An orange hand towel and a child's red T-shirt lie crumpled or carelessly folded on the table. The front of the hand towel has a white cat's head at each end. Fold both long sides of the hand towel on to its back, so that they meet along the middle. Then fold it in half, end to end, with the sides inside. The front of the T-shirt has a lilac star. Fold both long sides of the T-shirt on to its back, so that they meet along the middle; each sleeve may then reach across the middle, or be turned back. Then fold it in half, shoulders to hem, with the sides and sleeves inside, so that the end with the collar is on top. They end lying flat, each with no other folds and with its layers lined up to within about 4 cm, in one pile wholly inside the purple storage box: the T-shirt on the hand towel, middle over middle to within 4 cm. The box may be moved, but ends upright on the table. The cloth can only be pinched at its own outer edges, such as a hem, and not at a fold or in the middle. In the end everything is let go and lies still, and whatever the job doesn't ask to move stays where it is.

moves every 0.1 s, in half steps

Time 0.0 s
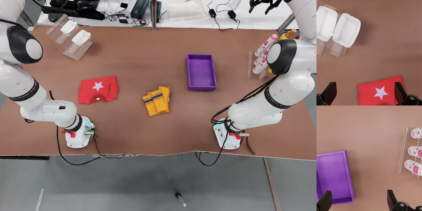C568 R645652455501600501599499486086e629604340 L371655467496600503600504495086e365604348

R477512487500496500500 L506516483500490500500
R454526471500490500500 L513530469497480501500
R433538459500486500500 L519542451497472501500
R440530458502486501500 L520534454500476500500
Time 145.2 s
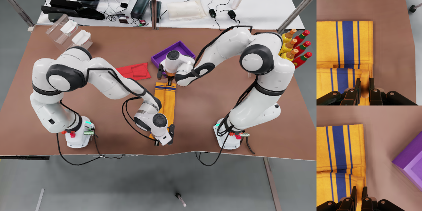C568 R526758401501600508516492598012e603615355 L500759290498600491486490401011e416622339

R524486501 L486480491
R519484498 L490482502
R514484498 L491484509
R507486499 L494488513
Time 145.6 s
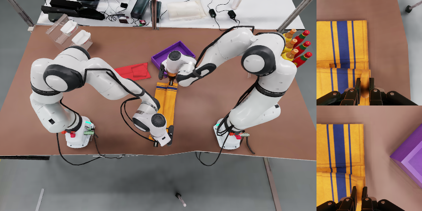C568 R528757401501599510515490598012e604614353 L499757289498599489485489402011e414620338

R503492499 L496492509
L498496504
R496504498
R495506497 L502502496
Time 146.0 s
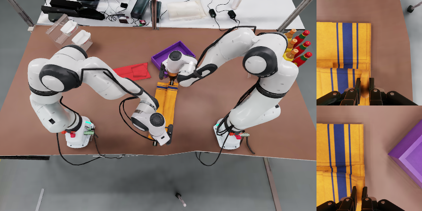C568 R529755401502599511515489598012e604613351 L498756290499600490484490402011e413618337

R495506497 L504504497
R494506499 L504504497
R494506499 L504504497
R494506499 L504504497
R494506499 L504504497
R494506499 L504504497
R494506499 L504504497
R496504500 L504504497
R496502500 L504504497
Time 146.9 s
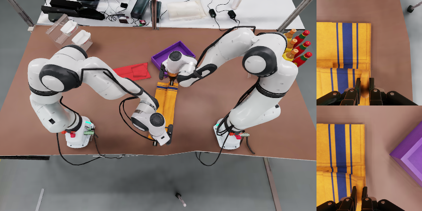C568 R529756401502599511515489598012e604613352 L498756290499600490484490402011e413618337

R496500503 L504504497
R496498503 L504504497
R496498503 L504502497
L505502498
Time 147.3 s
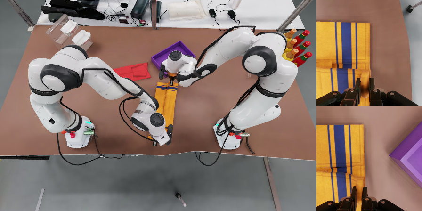C568 R528756401501599511516489598012e604613352 L498756290499599490485490402011e413619337

L504500500
L504498500
hold
hold
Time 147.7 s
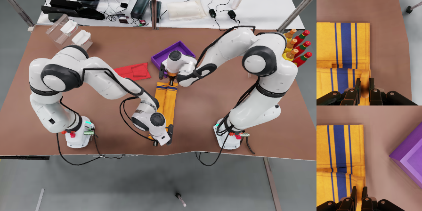C568 R528756401501599510516490598012e604613352 L498756290499599489485489402011e413619338

hold
hold
hold
R503452493496502498490 L500462522504502500490
R505406485492502498490 L501424543509502500490
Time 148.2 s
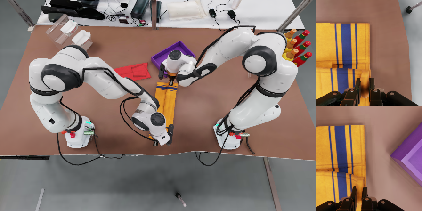C568 R527755400501600508518492598012e605612351 L499755290499599489484489402011e412618338

R510362485491502500490 L503388563512504499490
R520332490496500498490 L500364582516504499490
R539326508502502496490 L494360599519506498490
R551330523504504495490 L485364608519508498490
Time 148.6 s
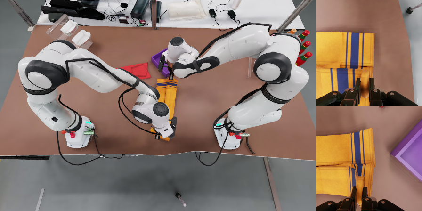C568 R527734399499600500521500598012e609606340 L502738300499600491481491402011e404612337

R562342546504510495490 L481376617517512497490
R569352564504512497490 L478386623516514499490
R568360575503514499490 L477392625514516498490
R567362581502514501490 L478396623514516498490
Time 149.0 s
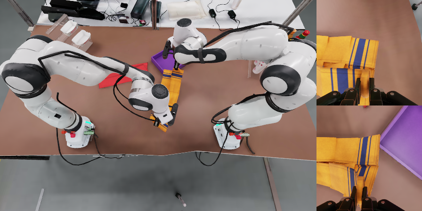C568 R535713407500600500528500596012e611602328 L501722316500600494472494404011e393605332

R559382575502514501490 L482412616514514498490
R553398570502514501490 L483430608513512500490
R545414562502512501490 L485444599512512499490
R534438541503508499490 L487462567509508500490
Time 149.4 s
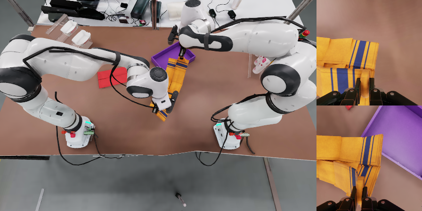C568 R542700417500600499535501594012e612602327 L501712332501600497465498407011e388602328

R532454540503508499490 L492476572509508500490
R532464544503510499490 L492488581508508502490
R536468553503512499490 L495494598509510500490
R532474549503510499490 L497496585509508500490
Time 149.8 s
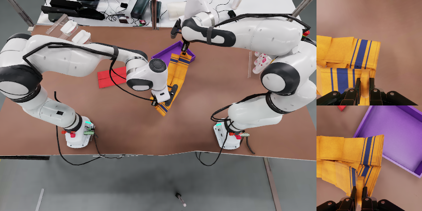C568 R545695422499600499539501592012e613602328 L500711342502600499460499408011e387602329

R532476553503512499490 L502500588509510500490
R532478558503514499490 L506502589506512501490
R536476564504516497490 L510506598506512501490
R531480555504512497490 L510506580504510500490
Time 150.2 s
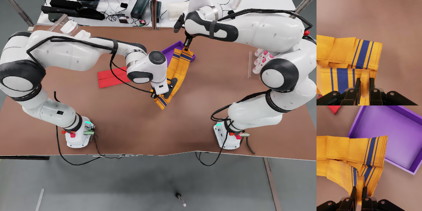C568 R549692428497600499545502590012e614602331 L501711354502600501455502411011e388603333

R534480559504512495490 L511508583503510499490
R537478562505514494490 L509508587503512499490
R540476568505516494490 L510506598504514500490
R534480559503514493490 L510504580504510500490
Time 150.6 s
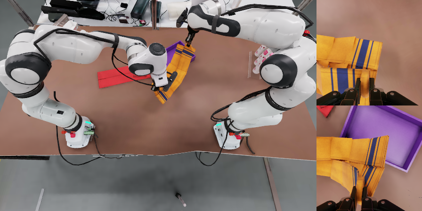C568 R552690433497600499549502587012e615603334 L501712364503600501450503414011e388605339

R535480561503514493490 L512506581504510500490
R536478564503514493490 L512506586504512500490
R538476568505516494490 L511506596506514501490
R534480559504514495490 L508504580504510500490
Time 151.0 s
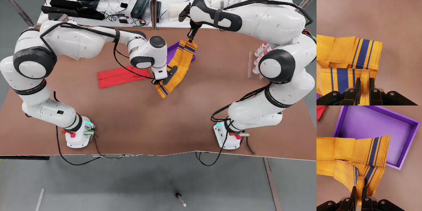C568 R555688440497600499554502584012e616604339 L503713376504600502445504417011e389608345

R536480559505514494490 L509506582504510500490
R537480560505516494490 L509506587504512500490
R541476567505516494490 L510506598506514501490
R535480557505514494490 L508504580505510503490
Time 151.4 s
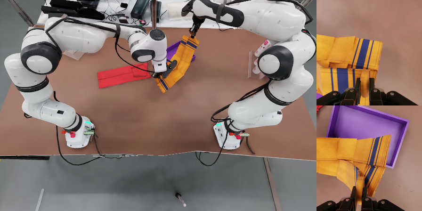C568 R559686446497600500559502581012e617606343 L503714387505600503440505420011e390611351

R536480559503514493490 L511506583504510502490
R537480562503514493490 L512506586504512500490
R538478568505516494490 L513506597506514501490
R532480558505514494490 L511506579506510501490
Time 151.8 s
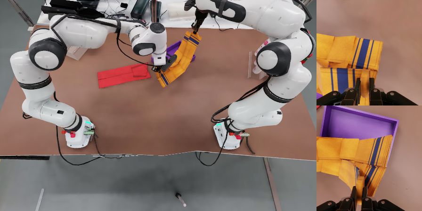C568 R563683454496600500564502576012e619608348 L504715401506600503435506424011e392616357

R534480559505514494490 L512506581506510501490
R536480559503516493490 L514506585506512501490
R539478566504516491490 L516506596506514501490
R532482558504514491490 L515504579506510501490
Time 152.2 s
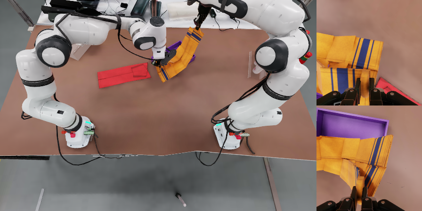C568 R568681460497600500569502572012e619611353 L505716413507600504431508428011e393620363

R531482560505514494490 L517506579506510501490
R530482561505516494490 L517508584506512501490
R534478568506516492490 L519506594507514503490
R528482556504514491490 L518504578505512503490
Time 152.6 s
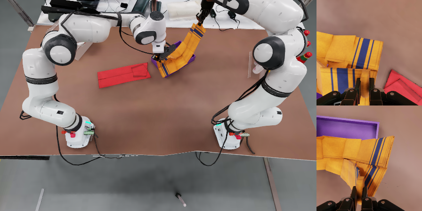C568 R572678467496600501573503568012e620614358 L505718424508600504426508433011e395626368

R527482560504514491490 L521506581506510501490
R526484561504514491490 L522510584507512499490
R529482568506516492490 L520510596509514500490
R524486556506514492490 L518508578508510502490
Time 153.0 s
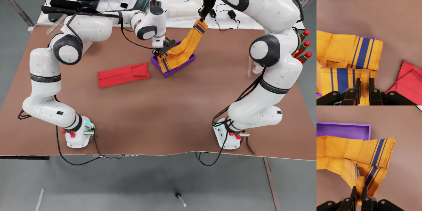C568 R575676474496600501577503564012e620618363 L506719436510599504423510437011e398633372

R521498557509512491490 L524522574510508498490
R519508558509510491490 L530536572513506495490
R517514562512510490490 L531546577514506494490
R512512553512508490490 L529536563514504494490
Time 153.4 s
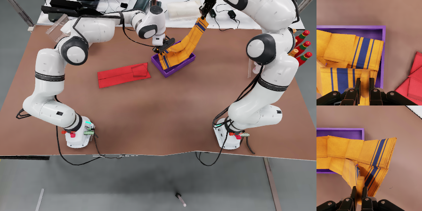C568 R578678480496600502579502561012e620622368 L508725445512599506421514440011e400640376

R507522550512506490490 L531546560514504494490
R502532550512506490490 L532552558515504492490
R500542551514506489490 L533562560518504491490
R501534545512504490490 L528548547515502492490
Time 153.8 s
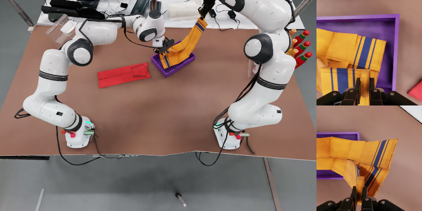C568 R578682484496600504580501559012e620624370 L510733452516598510421518441011e402646378

R493548528508504488490 L520552532511502496490
R487562514506504487490e477506502 L514554518509502500490
R481572506504502487490 L512556512507502503490
R484562501504502487490 L513546511508502502490
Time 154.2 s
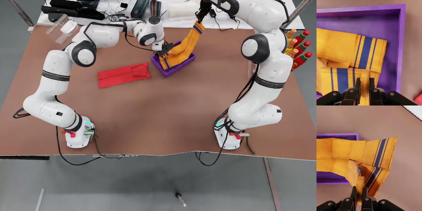C568 R576691486497600504581500559012e618627372 L510743454517598510422520441011e402651380

R485556495503502488490 L514540509508502502490
R491546496503502488490 L514532509508502502490
R496540498503502488490 L511526510507502503490
R497536501505502489490 L511522510508502502490
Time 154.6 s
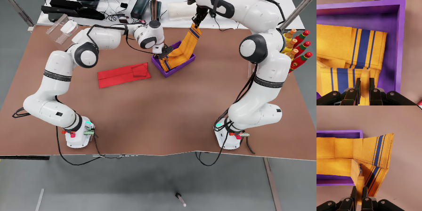C568 R572699484499600501580500559012e617628373 L509750454516598509421518441011e403654381

R498530504505502489490 L513518511508502502490
R500526504507502490490 L513514511508502502490
R502522505508502488490 L513510511508502502490
R502520505508502488490 L514508511508502502490
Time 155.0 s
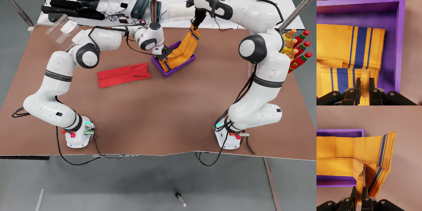C568 R571704483499600500581501559012e617628374 L509754453515598509421517441011e404656381

R502520505506502487490 L514508511510502503490
R502520505506502487490 L514508511510502503490
R505516509508502488490 L514504509509502500490
R508510511508502488490 L515500510509502500490
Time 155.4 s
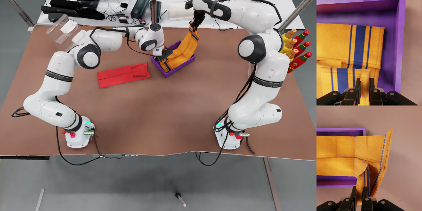C568 R570706482499600499581501559012e616629374 L509756453515599509421517441011e405658381

R510506512510502489490 L514496511509502500490
R510502512510502489490 L513494511509502500490
R510502512510502489490 L513492511509502500490
R511502510508502488490 L513492511509502500490
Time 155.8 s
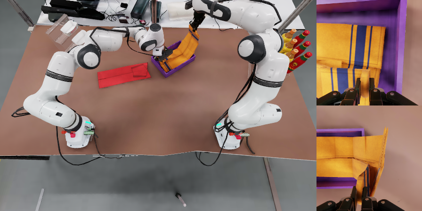C568 R570706483500600500581500559012e616629374 L509756454515598509421518442011e405658381

R508502506507500490490 L511494510508500502490
R504498500505500494490 L508496506
R504496497 L505498503
R506494496
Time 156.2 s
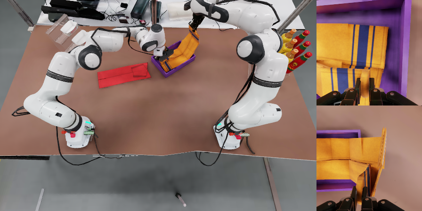C568 R570707484504600503581495558012e615629374 L511755455514598513420519444011e406658380

R507492495
R506494496
R502496496
hold
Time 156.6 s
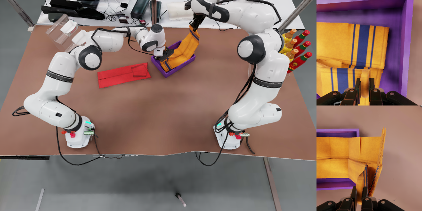C568 R571706483505600503581494558012e615628373 L511756455514598513420519443011e406658380

hold
hold
hold
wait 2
L500500500498500499517
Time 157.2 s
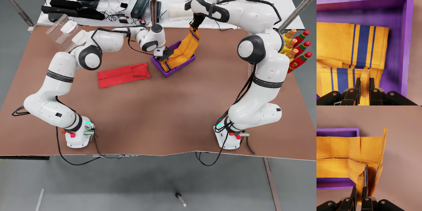C568 R571706483505600503581494558012e615628373 L511756455514598513421519442011e406658380

L500500500498500499517
L500500500498500499517
L498498499498500499509
L499498497
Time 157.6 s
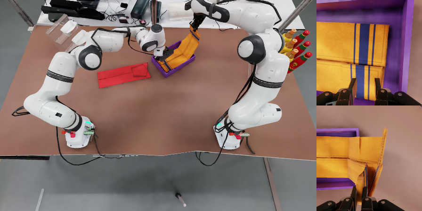C568 R571706483505600503581494558012e615628373 L511756455514598513421519442028e406658380

L499500497
hold
L502500496
L502500496
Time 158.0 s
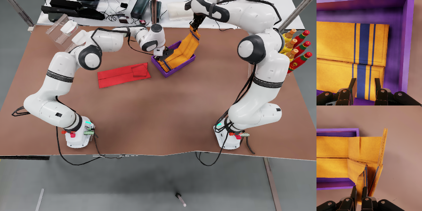C568 R571706483505600503581494558012e615628373 L511756455514598513421519442028e406658380

hold
hold
L492470494496502503500
L486442491495502506500
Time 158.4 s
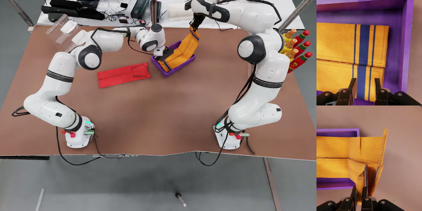C568 R571706483504600503581495558012e615628373 L511755455514598512421519442028e406658380

L479414488491502509500
L481422489494502508500
L458442482494488504504
L434472475493472501500
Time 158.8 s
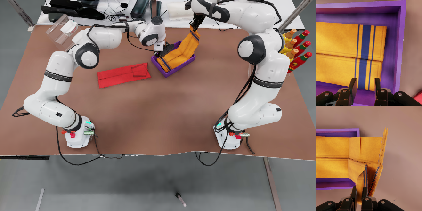C568 R571706483504600503581495558012e615628373 L510746455512599510422516440028e405655380

L410494465492458498500
L393502459492450498500
L384500455492446498500
L379498452492444498500
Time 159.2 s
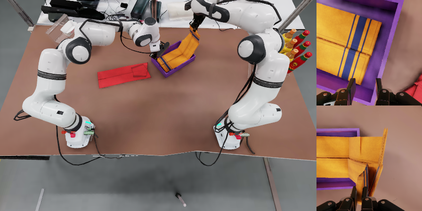C568 R571707483504600503581495558012e615628373 L499746452513599507440514421032e396645381

R475500483502500496490 L382496454493448501500
R451502468506500492490 L385496458495450502500
R442502459508500488490 L400496463496458503500
R437504447511500483490 L403496466497458501500
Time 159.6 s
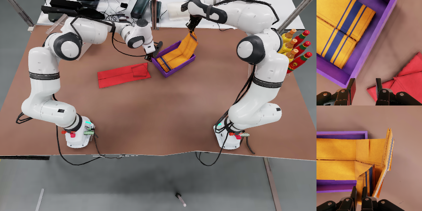C568 R565707481503600503581495558012e614628373 L488747448513599506457511410032e389637379

R441500438513500477490 L402496468497456501500
R455496442514502476490 L408496471497460501500
R458500440516502477490 L404496473497458501500
R459506442516502477490 L402494473497456501500
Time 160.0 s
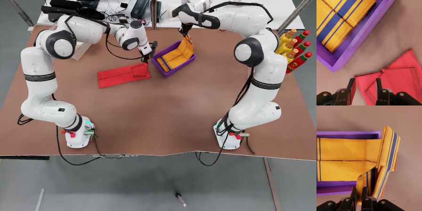C568 R551709472511599507580487558012e608625369 L478748445513599506476509403032e384630376

R469510449516500477490 L408494475497458501500
R467516449516500477490 L403494475497458501500
R464522449518500477490 L399494474498456499500
R470518457517500479490 L405492476498458499500
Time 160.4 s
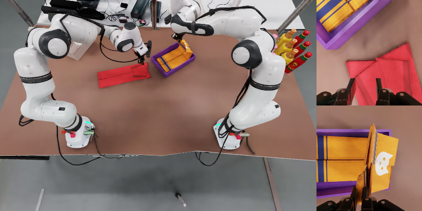C568 R542714464518598512579479557012e603624366 L470748442513599505494506400032e381625373

R470524457518500477490 L401492474497456501500
R469530458518500477490 L399492475497454501500
R475530465519502480490 L406492479499456502500
R471540468519500478490 L404492478499456502500
